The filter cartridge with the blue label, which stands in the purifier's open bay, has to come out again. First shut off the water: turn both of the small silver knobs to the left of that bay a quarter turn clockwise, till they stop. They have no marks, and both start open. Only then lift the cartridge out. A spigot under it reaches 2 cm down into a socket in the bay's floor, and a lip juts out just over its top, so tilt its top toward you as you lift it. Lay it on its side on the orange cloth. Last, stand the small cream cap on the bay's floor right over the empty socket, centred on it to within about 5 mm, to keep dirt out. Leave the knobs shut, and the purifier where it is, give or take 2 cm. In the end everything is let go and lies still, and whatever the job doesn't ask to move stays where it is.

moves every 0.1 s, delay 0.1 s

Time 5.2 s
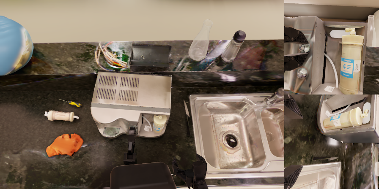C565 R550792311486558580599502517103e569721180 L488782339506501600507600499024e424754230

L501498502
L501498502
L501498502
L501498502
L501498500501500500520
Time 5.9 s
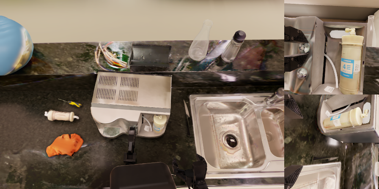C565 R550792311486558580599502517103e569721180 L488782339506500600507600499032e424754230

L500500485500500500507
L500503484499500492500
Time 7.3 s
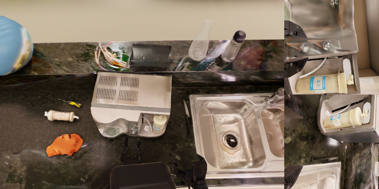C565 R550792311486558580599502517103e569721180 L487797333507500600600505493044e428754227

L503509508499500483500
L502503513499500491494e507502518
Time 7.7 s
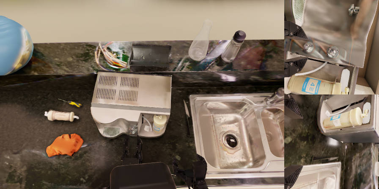C565 R550792311486558580599502517103e569721180 L488800337506501600598482494041e435755233

L500499508
L500499504501500500476
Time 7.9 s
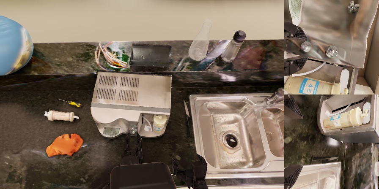C565 R550792311486558580599502517103e569721180 L488800339507500600598482494038e435756235

L500500502501500500476
L501500501500500500483
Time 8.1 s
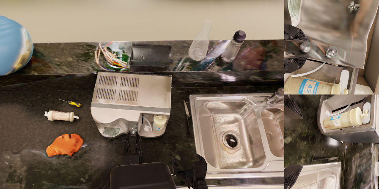C565 R550792311486558580599502517103e569721180 L488800339506500600598482494029e435756236

L501499501500500500489
L501499501500500500489
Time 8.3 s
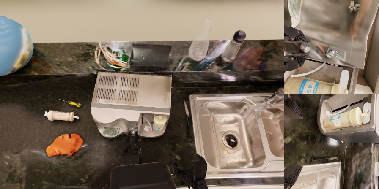C565 R550792311486558580599502517103e569721180 L488800339506500600598482494026e435756236

L501499501500500500489
L501499501500500507490
L501499501501500514490
L501499501501501521490e480498504
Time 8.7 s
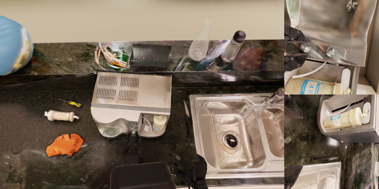C565 R550792311486558580599502517103e569721180 L488800339506500600599489494026e433756236

L501499501501501526490e477497503
L501498501502502529490
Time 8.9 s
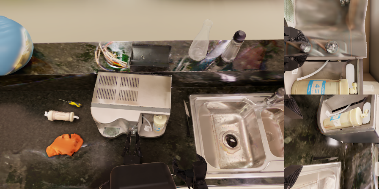C565 R550792311486558580599502517103e569721180 L488800339505500600600507495026e430755236

L501498501502501530490
L502498501502501530490
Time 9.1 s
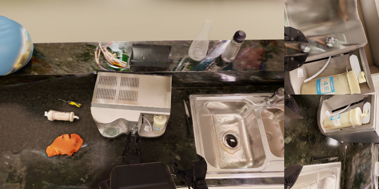C565 R550792311486558580599502517103e569721180 L488800339506500600595529494026e426755236

L502498501501501531490
L503498501501501531490
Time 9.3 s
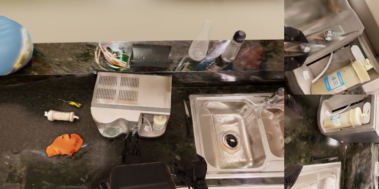C565 R550792311486558580599502517103e569721180 L488800339506500600586551495025e423754236

L503497501502501531490
L504497501502501532490
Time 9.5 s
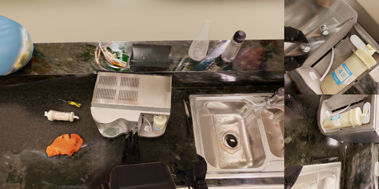C565 R550792311486558580599502517103e569721180 L487800339506500600570571496025e422754236

L504497501501501532490
L505497501501500531490
